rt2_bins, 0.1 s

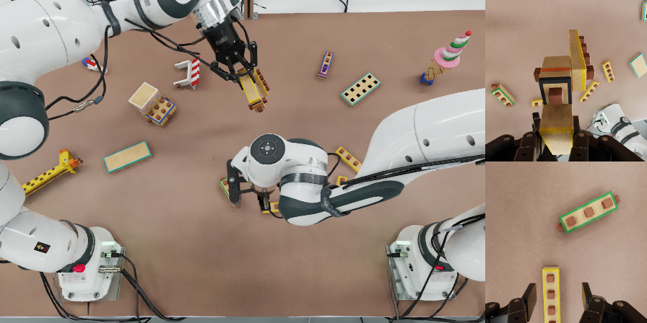R 150 -25 112, -1 -2 -100, 99 11 -1, 56. L 419 20 317, -43 -45 -78, 27 -89 36, 32. Camera -89 23 1038, 35 1 -94, 0 -100 -1

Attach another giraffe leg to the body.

0 126 127 123 128 128 128 96 128 128 128 128 128 128 254
